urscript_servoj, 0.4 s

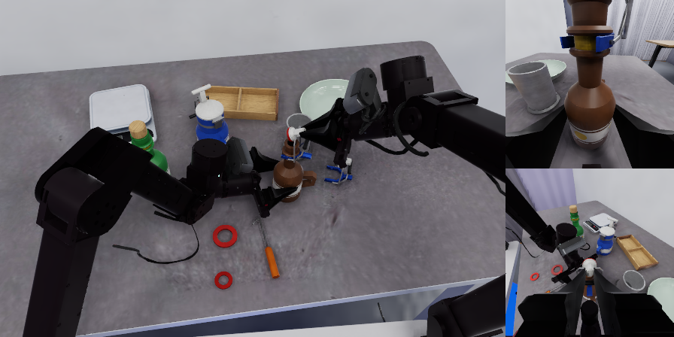R joints 9 83 58 -21 -48 -37, 345 -128 200, 35 81 -48, 91 -40 -2, 13. L joints -37 129 62 49 40 14, 353 -101 54, 18 -96 -23, -98 -18 -1, 62. Camera -117 14 717, 60 -6 -80, -10 -100 0
servoj([0.1499, 1.4465, 1.0201, -0.3606, -0.8413, -0.6468]) # right
rq_move(216) # right
servoj([-0.6458, 2.2489, 1.0898, 0.8497, 0.7032, 0.2467]) # left
rq_move(75) # left

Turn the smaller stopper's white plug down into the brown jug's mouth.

servoj([0.2507, 1.5476, 1.3261, -0.7983, -0.5929, -0.7433]) # right
rq_move(234) # right
rq_move(195) # left
